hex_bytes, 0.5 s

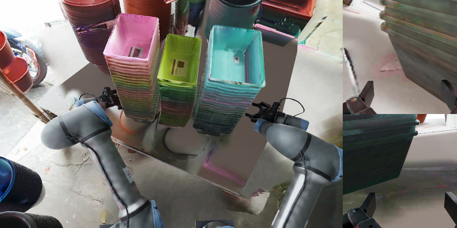R 499 1105 633, -75 36 56, 60 0 80, 88. L -255 1126 724, 76 43 49, 55 -1 -84, 87. Camera 1188, 2 88 47, 100 -2 0

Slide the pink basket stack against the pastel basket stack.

80080080080080080000079B5E0578800800800012
